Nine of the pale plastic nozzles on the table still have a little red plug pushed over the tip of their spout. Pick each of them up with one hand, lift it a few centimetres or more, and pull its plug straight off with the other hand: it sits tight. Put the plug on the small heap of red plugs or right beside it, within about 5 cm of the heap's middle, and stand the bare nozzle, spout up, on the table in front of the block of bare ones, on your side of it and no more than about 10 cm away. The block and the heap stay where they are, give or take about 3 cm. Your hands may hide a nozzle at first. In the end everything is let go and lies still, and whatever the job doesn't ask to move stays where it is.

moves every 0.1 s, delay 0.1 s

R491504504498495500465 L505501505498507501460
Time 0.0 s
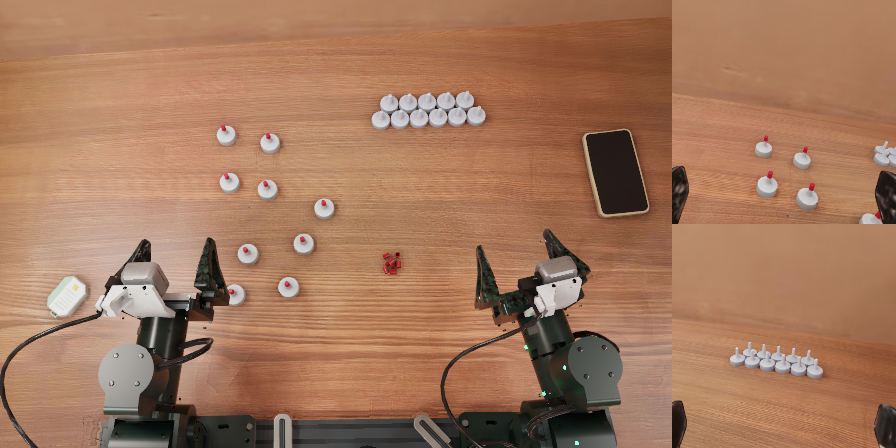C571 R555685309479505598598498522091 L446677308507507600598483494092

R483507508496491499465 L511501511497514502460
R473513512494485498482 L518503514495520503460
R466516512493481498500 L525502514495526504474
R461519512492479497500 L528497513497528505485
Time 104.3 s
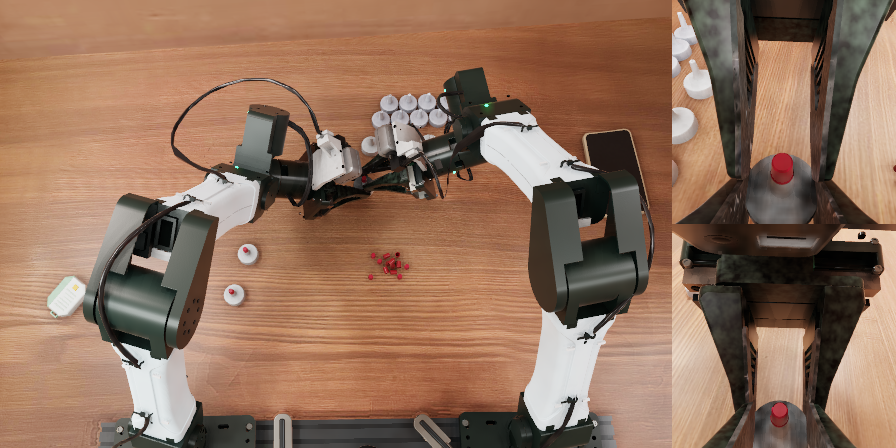C571 R506705341410542489489501599027 L508710339588547509511499401031

R497497498
R496497499
R496496499
R497496499
R497496499
R496496499
R496496499
R497496499
R495491499501499500500
R493485499
R493486499502500500473
R493486500503500500473
R494486500502500500492
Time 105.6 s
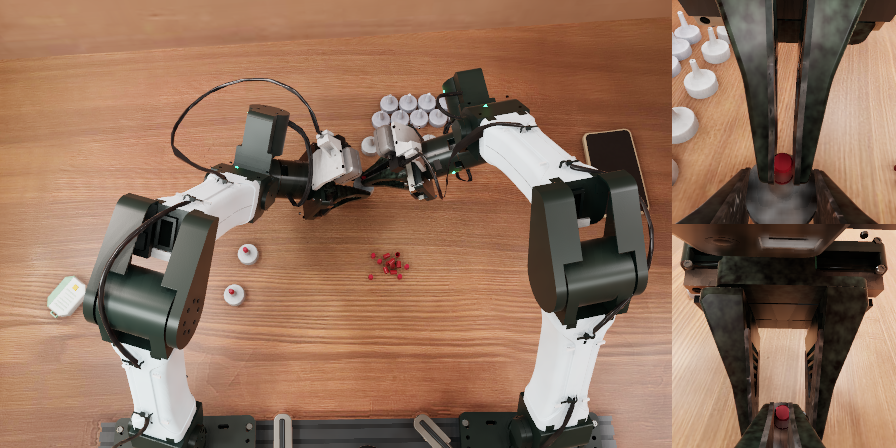C571 R506705341410542489489502599007 L508710339588547509511499401031

R495486499502499500494
R495486499503499500494
R494486500503499501494
R497474501503499501494 L498504500
R500463500503499501494 L495510499
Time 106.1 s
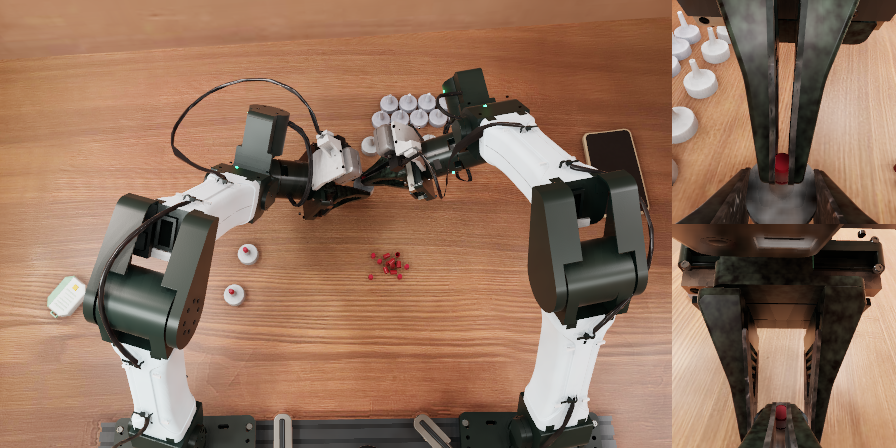C571 R506705341410543488489504599007 L508709338588546508510499401031

R501449502504499501494 L494516499
R502438504507499502494 L491525499
R503428506509500504494 L487530500498498505490
R503418507510500507494 L482537500496496507490
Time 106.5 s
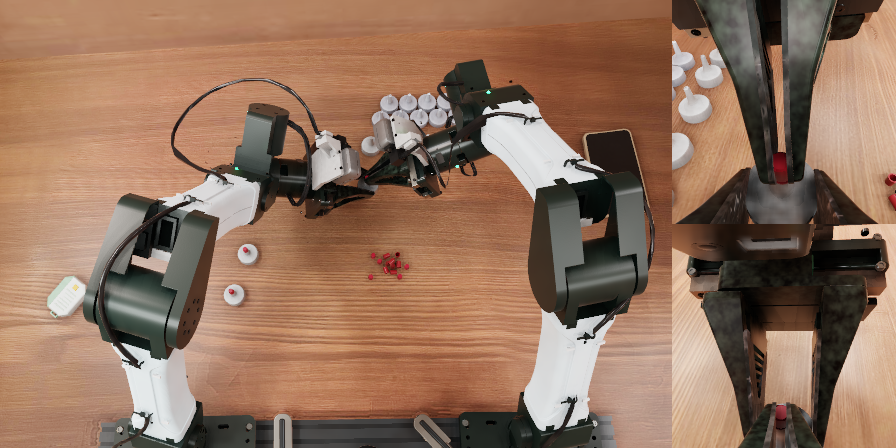C571 R508700339413547484488510599007 L510706337592540505505502400031

R500425506511500508494 L481540501495495509490
R500448507512500506494 L486533500495496506490
R511472495508502503494 L492525497496498504490
R522480485506503500494 L494523496496499503490
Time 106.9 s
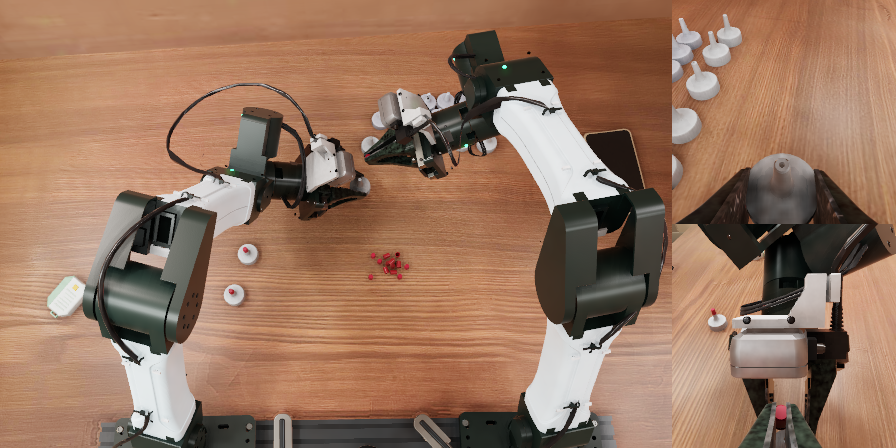C571 R508686341411543487487505599007 L506711339589545509509502400031

R526489477506505499494 L494522497496499503490
R524497474507505498494 L494521497496499503490
R517510473506506497494 L494521497496499503490
R514519475504506495494 L494521497495499503490
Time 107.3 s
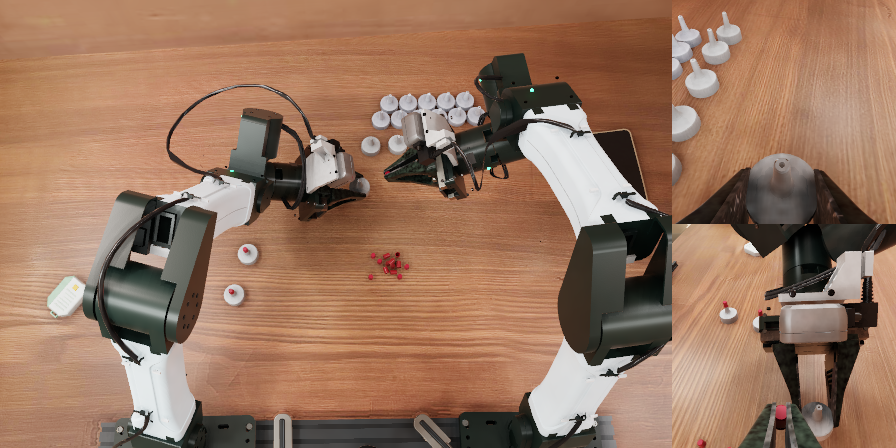C571 R515690331410543493493501600007 L506711339589545509509503400031

R513522476502507494494 L506522502495493502490
R513523477500508494494 L517522506495487502490
R513524478500509494494 L526526508491480503490
R513524478499509494494 L532532505486475503490
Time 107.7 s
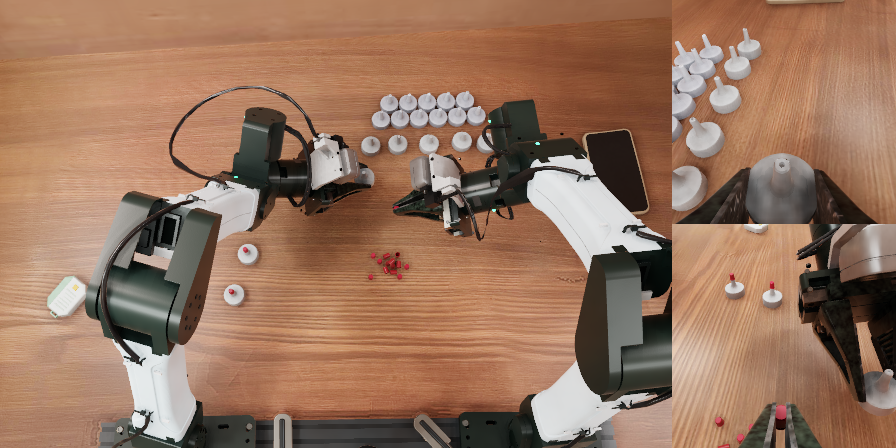C571 R518699323411546498498500600007 L512709342589541519516511402031

R513525478499509494494 L531535510484471503490
R513525479499510494494 L527538515484468503490
R510528482499510493494 L521542521485466504490
R508529485499510493494 L516544527488465504490
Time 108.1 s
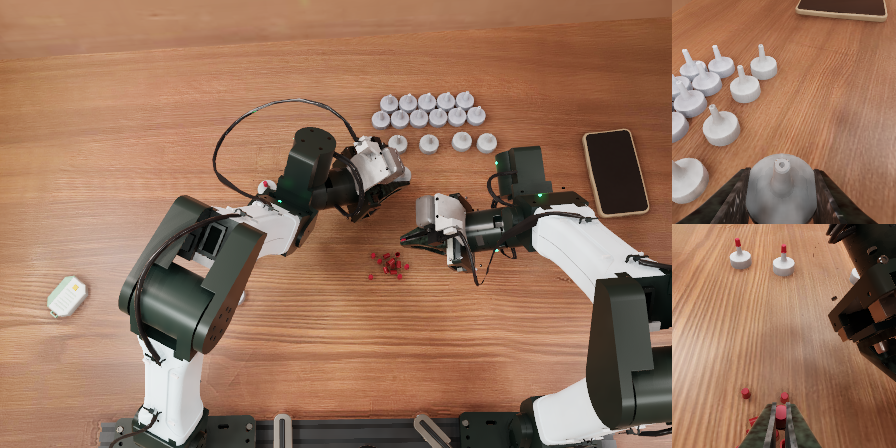C571 R522711314414550506507500600007 L527714344581544538541504409031

R503530491498509494494 L508542533492473503490
R498529496498508495494 L503537536495480503490
R496524501497506496494 L500532531496488502490
R494524499495504496494 L499527526497492502490
